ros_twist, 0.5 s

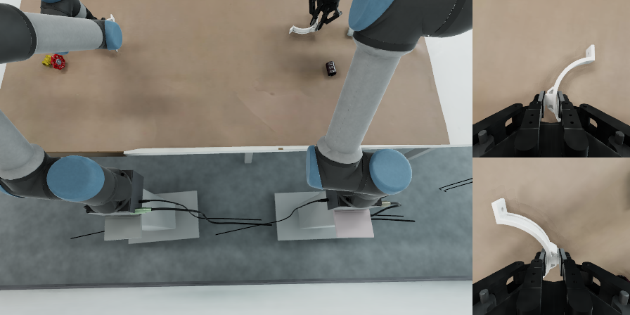R 607 -323 45, -22 19 -96, -66 -75 1, 17. L 582 498 47, 29 5 -96, 16 -99 0, 16. Camera -158 -6 926, 27 0 -96, -2 -100 0

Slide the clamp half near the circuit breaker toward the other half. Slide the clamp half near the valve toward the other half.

right_twist: {linear: {x: -0.001, y: 0.059, z: 0.000}, angular: {x: 0.00, y: 0.00, z: 0.01}}
right_gripper: {position: 0.000}
left_twist: {linear: {x: 0.001, y: -0.058, z: -0.001}, angular: {x: 0.00, y: 0.00, z: 0.00}}
left_gripper: {position: 0.000}
